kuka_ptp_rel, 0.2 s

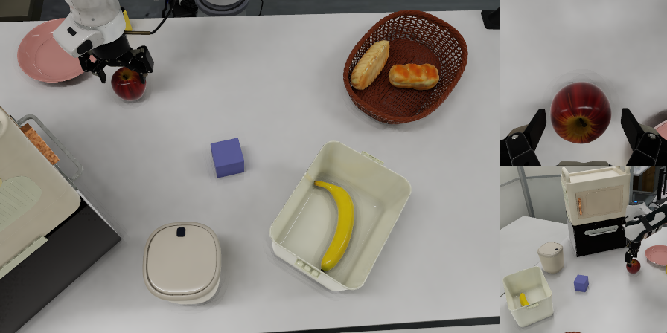R joints -7 3 -15 -130 1 134 -23, 490 -198 63, 1 -1 -100, 1 -100 1, 88. Camera 1068 88 858, -42 1 -91, -2 100 2

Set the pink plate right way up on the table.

PTP_REL {A1 0.73, A2 -3.95, A3 0.68, A4 -2.18, A5 -11.20, A6 -0.90, A7 10.41}
GRIP(45.4)
